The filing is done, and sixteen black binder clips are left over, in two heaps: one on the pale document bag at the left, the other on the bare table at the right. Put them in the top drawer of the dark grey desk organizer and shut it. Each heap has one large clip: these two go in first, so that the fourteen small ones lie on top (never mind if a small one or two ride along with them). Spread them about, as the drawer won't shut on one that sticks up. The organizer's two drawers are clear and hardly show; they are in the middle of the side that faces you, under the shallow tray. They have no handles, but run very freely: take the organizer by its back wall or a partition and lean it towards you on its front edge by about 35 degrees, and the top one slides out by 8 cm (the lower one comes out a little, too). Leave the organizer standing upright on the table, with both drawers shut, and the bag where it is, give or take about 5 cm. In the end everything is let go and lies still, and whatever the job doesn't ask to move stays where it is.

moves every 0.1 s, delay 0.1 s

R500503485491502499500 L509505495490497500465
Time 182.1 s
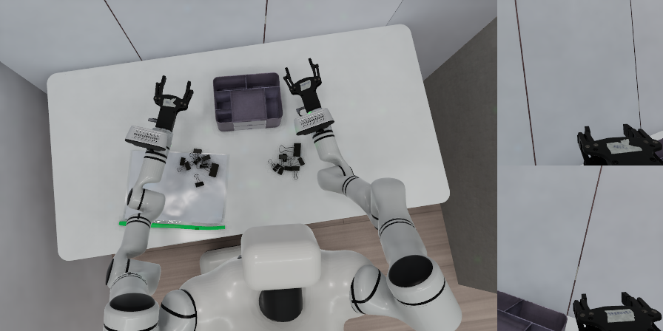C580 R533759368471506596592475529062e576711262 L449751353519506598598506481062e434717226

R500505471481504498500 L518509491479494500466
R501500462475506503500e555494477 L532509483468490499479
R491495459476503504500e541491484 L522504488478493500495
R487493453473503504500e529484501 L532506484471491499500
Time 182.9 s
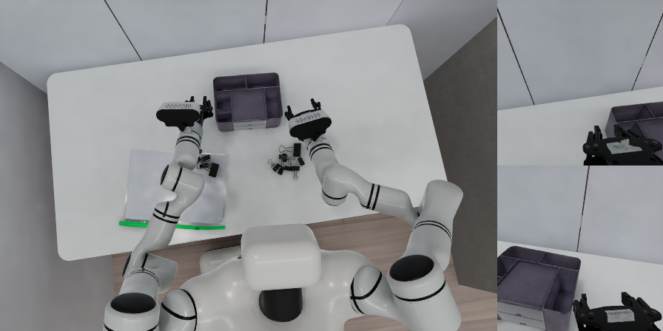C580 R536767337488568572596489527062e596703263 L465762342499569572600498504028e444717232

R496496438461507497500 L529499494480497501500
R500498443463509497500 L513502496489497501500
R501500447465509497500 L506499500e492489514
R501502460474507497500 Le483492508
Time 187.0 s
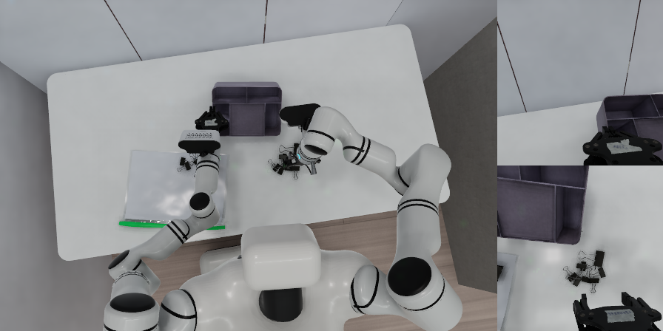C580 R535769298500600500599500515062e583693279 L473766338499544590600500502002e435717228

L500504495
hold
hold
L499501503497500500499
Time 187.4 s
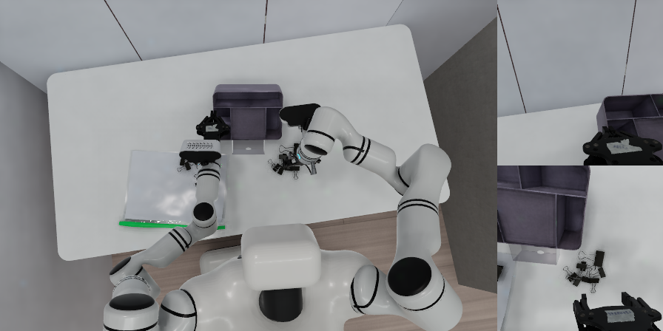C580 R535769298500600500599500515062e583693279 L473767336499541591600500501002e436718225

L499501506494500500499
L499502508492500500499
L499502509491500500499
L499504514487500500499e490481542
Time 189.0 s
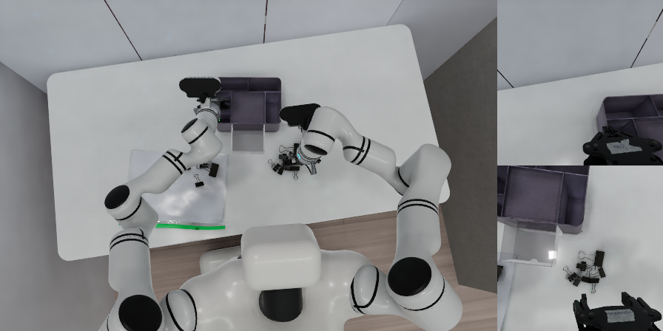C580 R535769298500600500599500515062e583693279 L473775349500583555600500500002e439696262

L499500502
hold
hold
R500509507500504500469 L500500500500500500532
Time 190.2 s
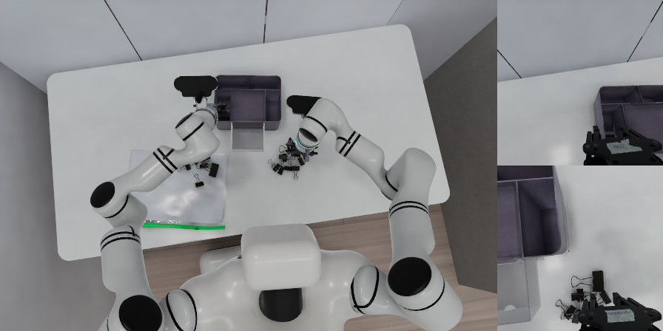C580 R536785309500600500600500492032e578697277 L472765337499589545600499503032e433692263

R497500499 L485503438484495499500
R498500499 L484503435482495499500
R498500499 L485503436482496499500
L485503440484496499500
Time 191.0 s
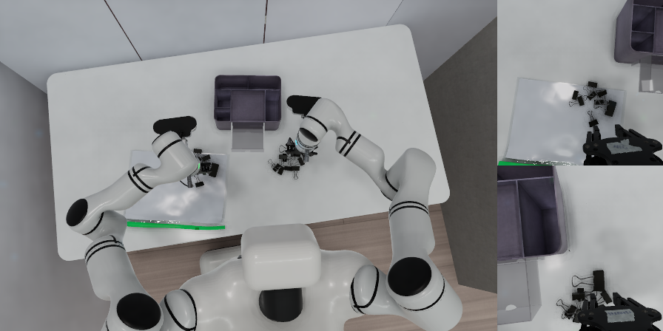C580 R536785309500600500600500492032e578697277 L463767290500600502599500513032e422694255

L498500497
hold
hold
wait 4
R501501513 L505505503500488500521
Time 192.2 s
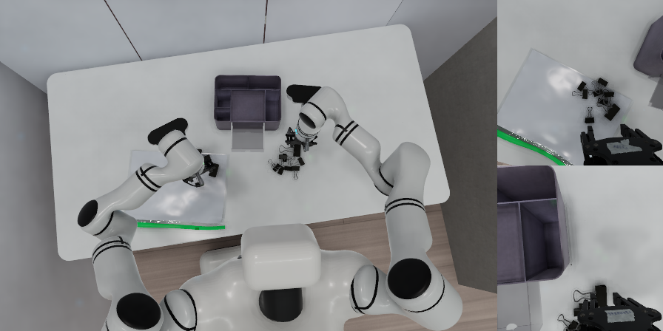C580 R536787317499600500600501493032e573695280 L466772291500600500584500554052e428698255

R502519504 L525520511499458499500
R502520499 L520515508499469499500
R503517501 L514511504500480500500
R503509501 L508505502500491500500
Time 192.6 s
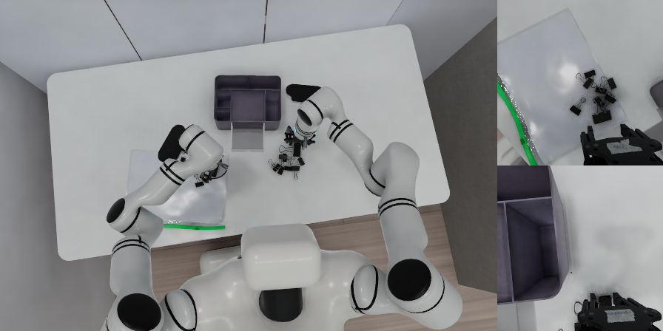C580 R536794319499600500600501492032e569695280 L474779296500600500543500590052e439703256

R502503500 L504501501e500497503
R502500501 L501500501e498496503
R502500501 L499499502
R502500501 L499499501
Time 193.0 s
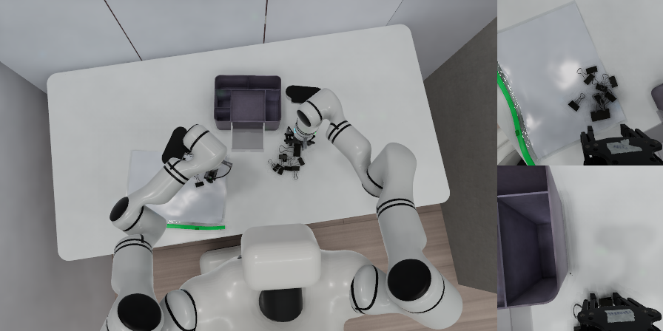C580 R536795319499600500600501492032e568696280 L475780296501600499539500592052e440702257

R502500501
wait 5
R500500500500500500478 L494509502
R500501500500500500478 L488518505
R500501500500500500487 L489526503
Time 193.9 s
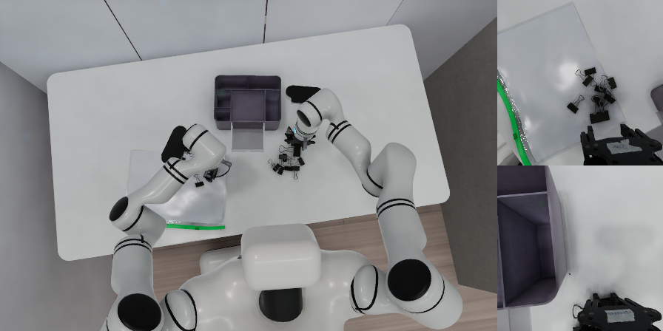C580 R536795319499600500600501492021e568696280 L474782297501600500540500592052e440703256

R500501500500500500491 L494529501
R500487500500500500491 L500526498
R500474500500499500491 L501522498
R500452501503495500490 L500512498e498497502
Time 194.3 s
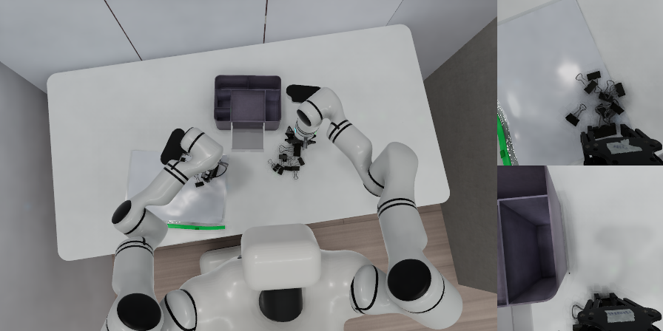C580 R536792319500600500600500492019e570695280 L472792298500600500539500592052e440704255

R499438500505493501490 L500504498e495495504
R497433502506491501490 L498500502
R497434502505491501490
R485445503505492501490
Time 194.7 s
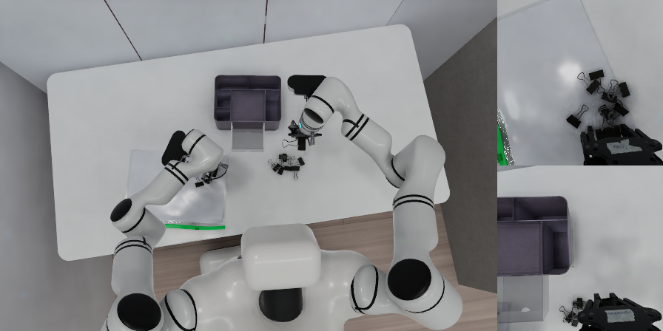C580 R536768319499600505600501501019e578688283 L472794297500600499539501592052e440703255

R476457505505493500490
R458474504504492501490 Le496495504
R447485506504493501490 Le496494505
R443501503504493501490 L497499503
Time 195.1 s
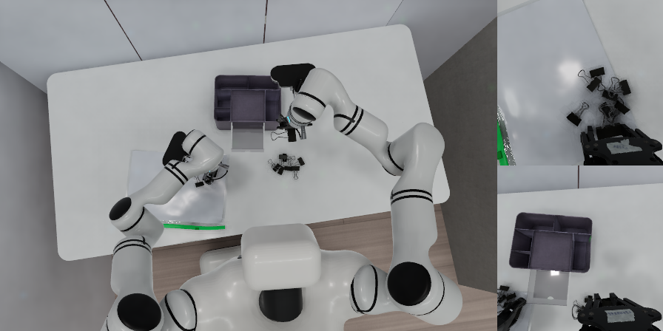C580 R524753321498599512599501512019e572681287 L472794297501600499539500592052e439703256

R446510504504493500490
R461527501503493500490
R473538501503494500490
R489545498502496500490
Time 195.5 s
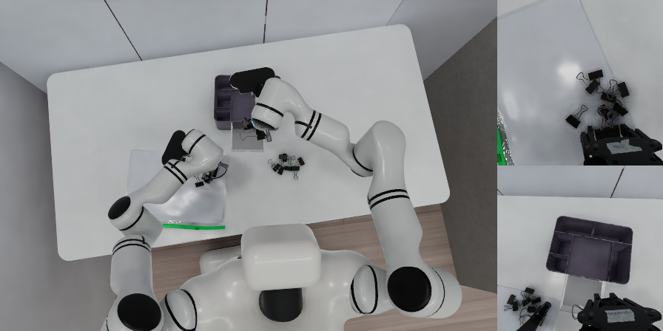C580 R505759323495598518598501522019e557681287 L472794298500600500539500592052e439702256

R495545497502496500490
R501536497
R499526497 Le497494504
R500513500 Le497494504
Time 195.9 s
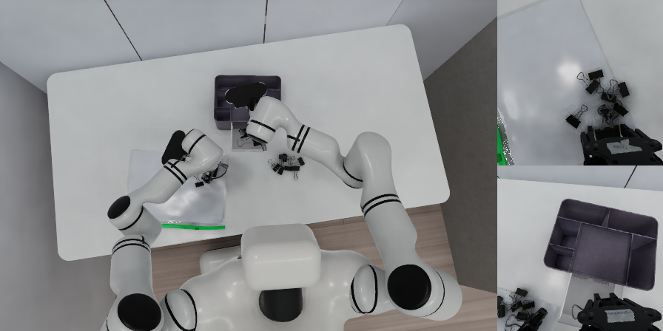C580 R502775323494598520597500526019e554688283 L472794297501600499539500592052e439702257

R501505499 L499500502
hold
L501500498
hold
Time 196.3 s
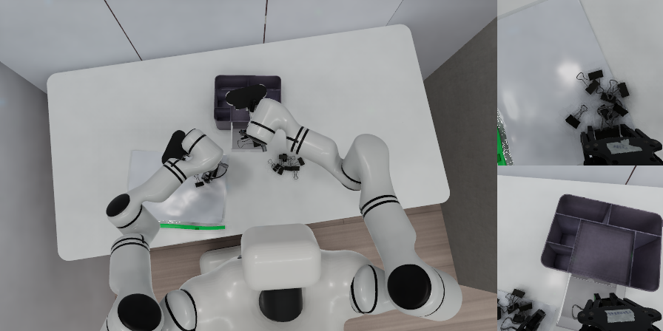C580 R503777323495598520597500526019e554689282 L472794298500600500539500592052e438701257

hold
hold
hold
hold
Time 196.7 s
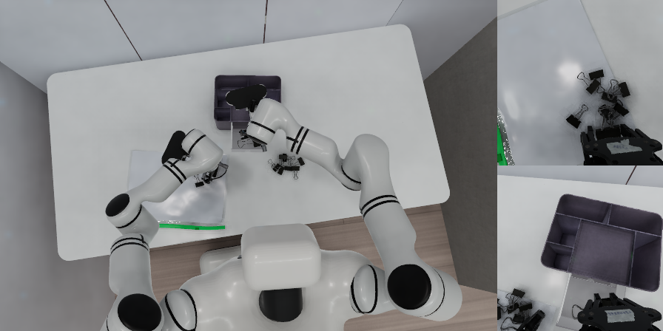C580 R503777323495598520597500526019e554689282 L472794297500600499539500592052e438701258

R499500500500500500514 L501500500500500500478
R499500500500500500506 L501501500500500500478
R500488500 L500501500500500500487
R500476500499501500500 L500501500500500500489
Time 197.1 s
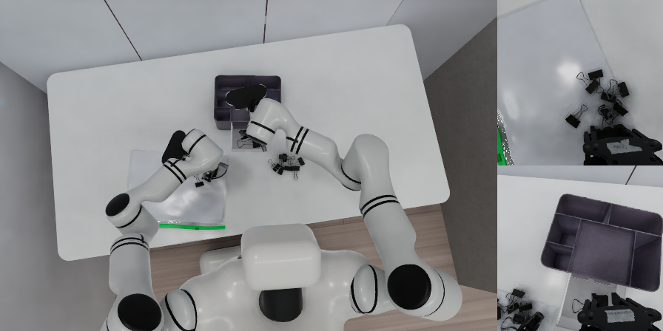C580 R503777322495598520597500526026e554689283 L472794298500600500539500592043e438700258

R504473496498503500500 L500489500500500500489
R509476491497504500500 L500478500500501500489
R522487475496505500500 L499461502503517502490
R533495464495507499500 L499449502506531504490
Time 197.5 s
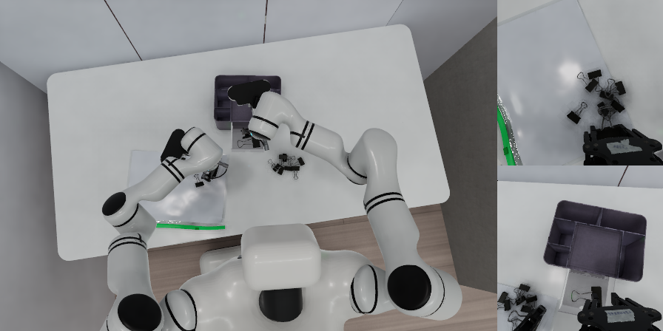C580 R505768319495598517598501521025e558687284 L472788297500600500544500590041e436698259

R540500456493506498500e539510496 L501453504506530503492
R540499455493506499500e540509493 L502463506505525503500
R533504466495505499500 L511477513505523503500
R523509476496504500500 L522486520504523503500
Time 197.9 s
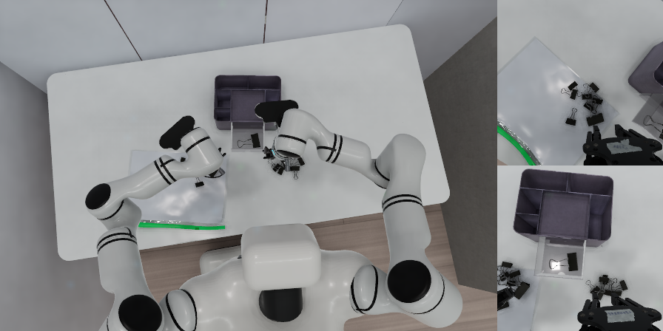C580 R521767302498600508599501511025e571691283 L473772299497600508576497565032e431691262

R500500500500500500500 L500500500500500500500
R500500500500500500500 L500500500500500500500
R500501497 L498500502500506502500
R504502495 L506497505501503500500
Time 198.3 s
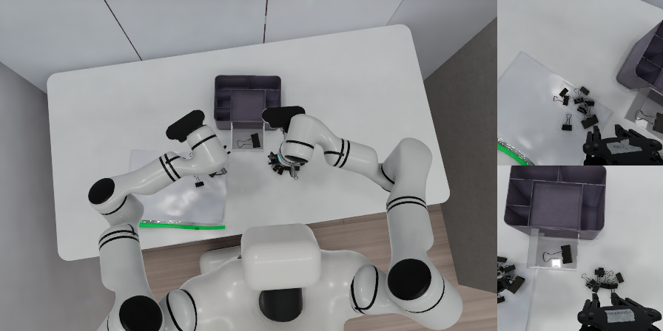C580 R523769299498600506600502509025e575692281 L476770301496599510583498555032e433689264

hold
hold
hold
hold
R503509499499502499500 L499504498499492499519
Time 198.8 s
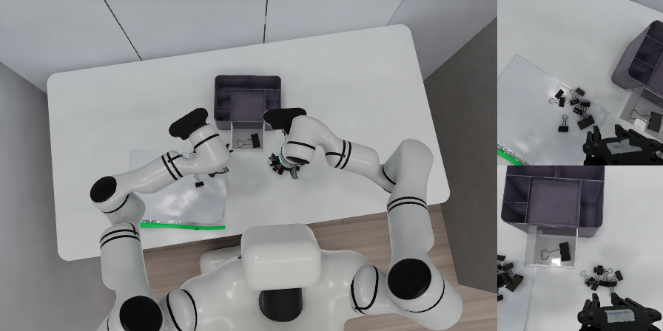C580 R523769298498600506600502509025e575693281 L477770302497599510584497554032e434689265

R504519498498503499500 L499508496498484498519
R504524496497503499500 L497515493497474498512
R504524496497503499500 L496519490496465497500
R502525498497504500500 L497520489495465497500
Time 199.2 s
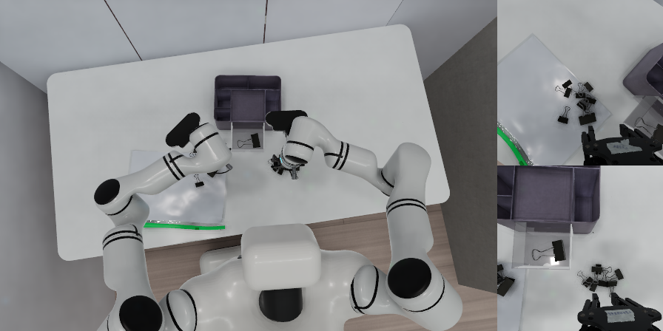C580 R525776298499600503600500505025e575695279 L476773300497600506564497577050e435692264

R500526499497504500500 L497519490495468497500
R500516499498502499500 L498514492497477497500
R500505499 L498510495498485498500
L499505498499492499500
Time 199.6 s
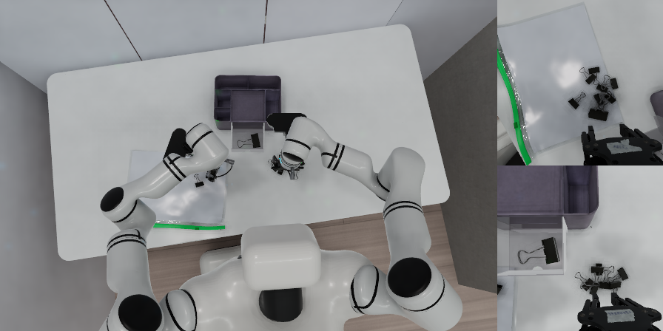C580 R526784297500600500600500501025e574698277 L475780297500600500528500596050e437697261

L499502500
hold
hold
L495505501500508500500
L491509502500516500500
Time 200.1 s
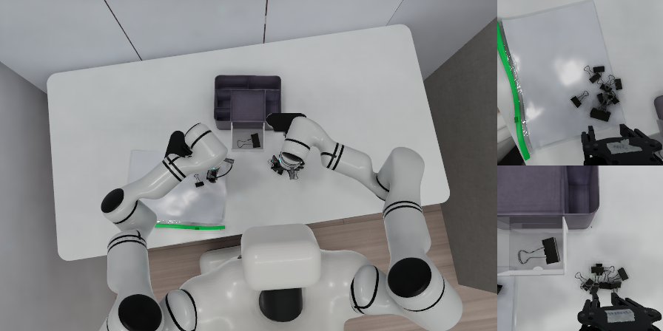C580 R526784297500600500600500501025e574698278 L475781296501600500527500596050e437697260

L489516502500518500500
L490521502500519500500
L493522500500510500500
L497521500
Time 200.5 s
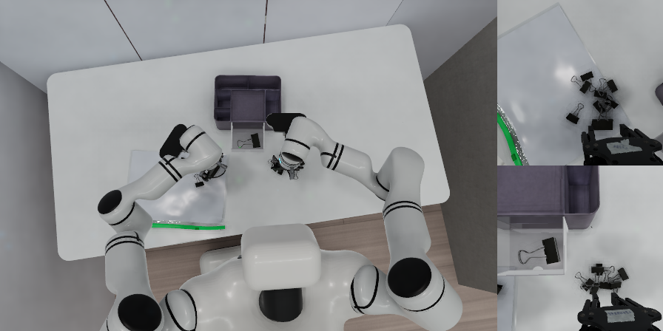C580 R526784297500600500600500501025e574698278 L472787297501600500551500586050e435698259

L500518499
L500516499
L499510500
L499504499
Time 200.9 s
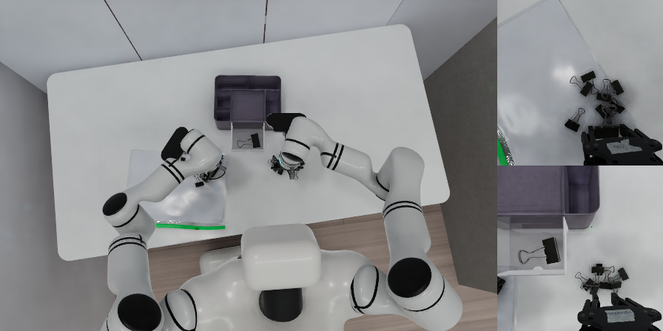C580 R526784297500600500600500501025e574698278 L472794297501600500552500586050e437700258

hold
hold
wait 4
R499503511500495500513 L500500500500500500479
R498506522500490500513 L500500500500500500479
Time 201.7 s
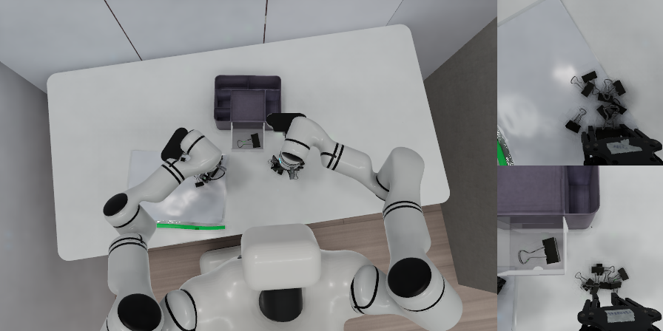C580 R525784298500600500600500504027e573697278 L471795297501600500552500586046e437700258

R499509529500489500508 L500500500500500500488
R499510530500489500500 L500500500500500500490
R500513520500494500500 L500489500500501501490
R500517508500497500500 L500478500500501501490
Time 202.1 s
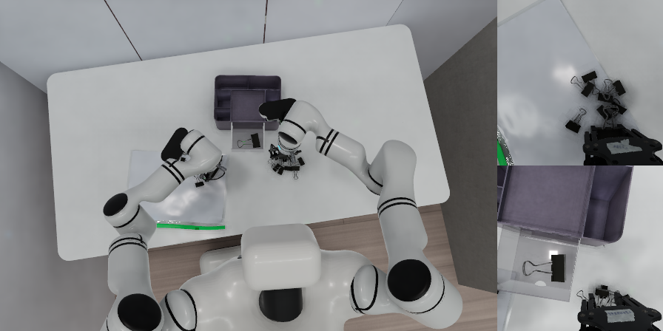C580 R524788309500600500598500521037e568695280 L471794297500600499552500586041e436700258

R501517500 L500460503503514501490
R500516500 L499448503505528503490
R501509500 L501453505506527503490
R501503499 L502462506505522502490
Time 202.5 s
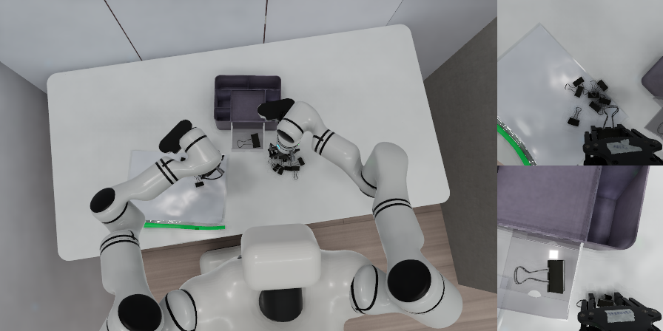C580 R524794310500600500597500523037e565696280 L472778297498600504571499570041e432694261

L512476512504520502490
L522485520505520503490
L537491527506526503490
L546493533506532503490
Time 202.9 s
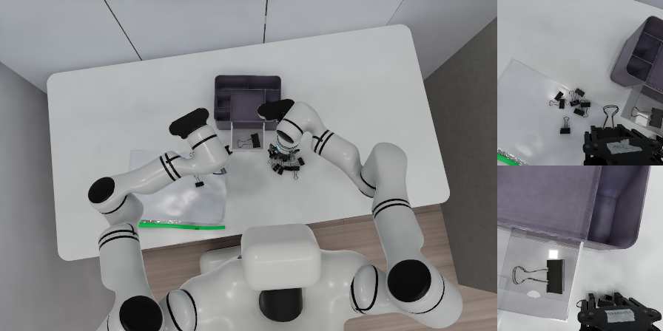C580 R524794310500600500597500523037e565696279 L478770303497599511590498544041e435688266

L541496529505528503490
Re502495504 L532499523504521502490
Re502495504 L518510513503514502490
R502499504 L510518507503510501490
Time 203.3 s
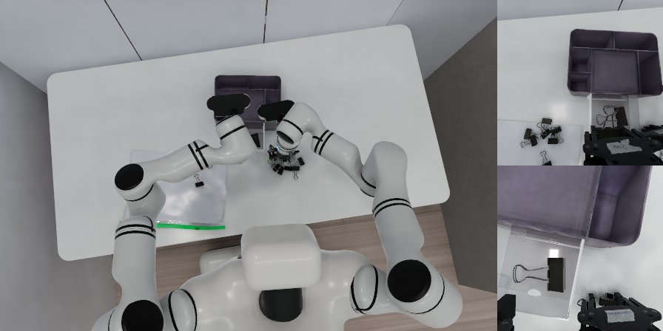C580 R524794309500600499597500523037e565695280 L493769314499598519600500507041e447685270

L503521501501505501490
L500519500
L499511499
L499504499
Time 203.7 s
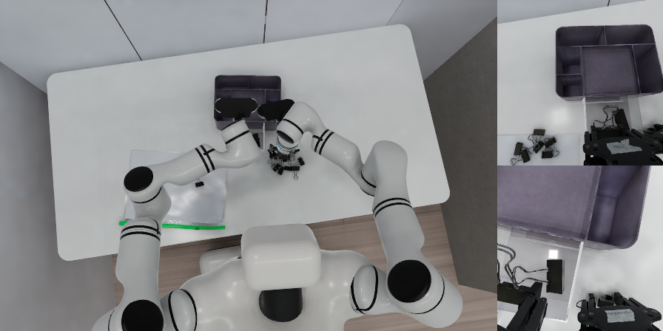C580 R524794310500600500597500523037e565695280 L494776315499598521600501501041e449687269

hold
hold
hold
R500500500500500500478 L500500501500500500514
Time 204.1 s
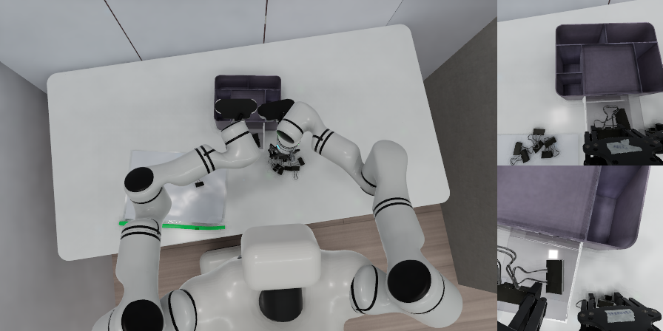C580 R524794310500600500597500523037e565695280 L494777314499598520600501501041e449688269

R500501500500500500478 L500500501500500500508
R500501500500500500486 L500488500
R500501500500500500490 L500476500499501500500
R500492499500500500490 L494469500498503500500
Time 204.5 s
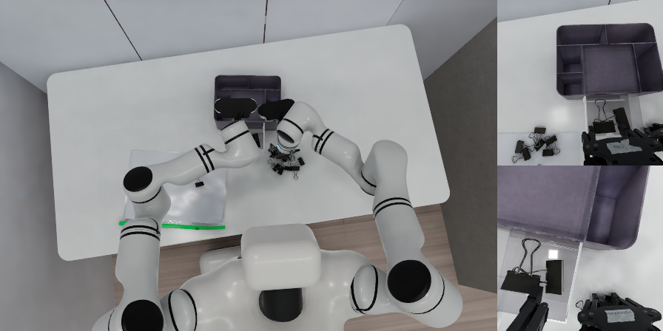C580 R524794310500600500597500523026e565695281 L494774314499598520600501501049e448686270

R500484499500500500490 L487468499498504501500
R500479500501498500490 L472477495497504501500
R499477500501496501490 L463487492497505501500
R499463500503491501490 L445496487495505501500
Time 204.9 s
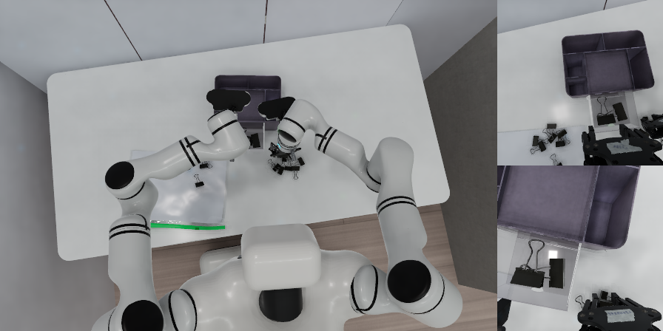C580 R524788310500600501597500524026e568692282 L487764312500599516600501494049e441681271

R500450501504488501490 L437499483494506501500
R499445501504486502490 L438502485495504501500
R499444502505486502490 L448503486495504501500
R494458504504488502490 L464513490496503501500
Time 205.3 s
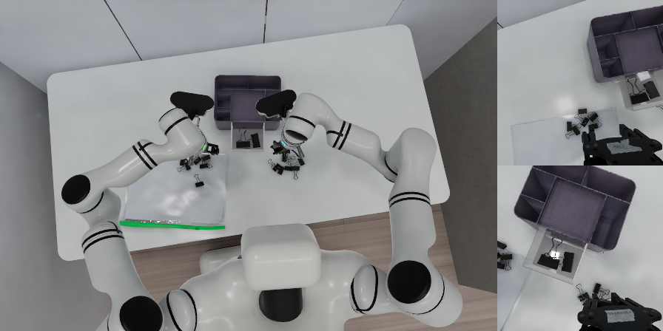C580 R524769310497600505592500540026e574685286 L465764306500600508599501484049e424680265

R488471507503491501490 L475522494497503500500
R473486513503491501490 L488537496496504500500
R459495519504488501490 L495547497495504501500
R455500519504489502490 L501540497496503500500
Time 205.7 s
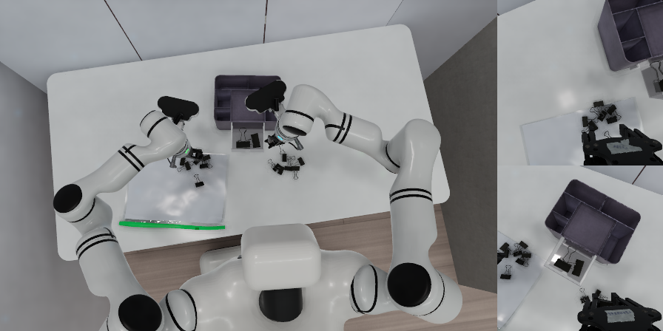C580 R516758314494599510584500554026e571679288 L456775304500600503597501477049e421683261

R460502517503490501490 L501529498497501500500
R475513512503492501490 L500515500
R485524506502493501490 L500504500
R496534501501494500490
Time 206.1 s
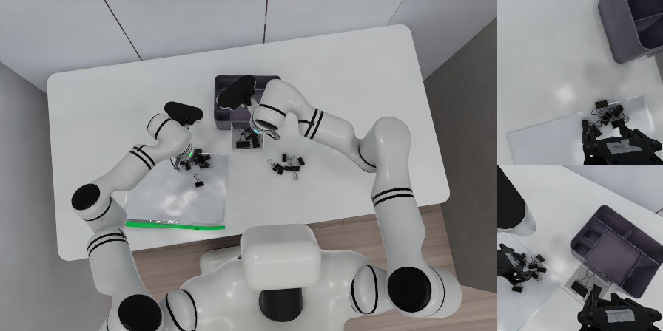C580 R502761320490599514575498566026e559678288 L456785303499600499597500475049e425688261

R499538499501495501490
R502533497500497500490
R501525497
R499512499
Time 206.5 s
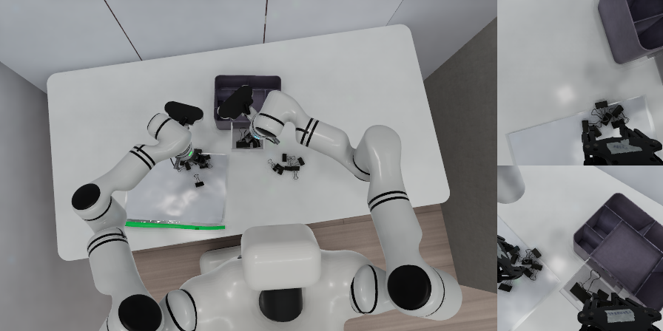C580 R502774321489598514571498570026e558684286 L456785303499600499597500475049e426688261

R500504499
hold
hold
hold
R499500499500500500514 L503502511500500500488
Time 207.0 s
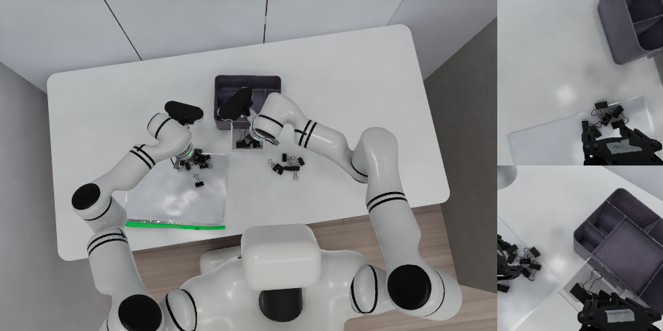C580 R502777320489598514571498570026e558686285 L456785303499600500597500474049e427688262

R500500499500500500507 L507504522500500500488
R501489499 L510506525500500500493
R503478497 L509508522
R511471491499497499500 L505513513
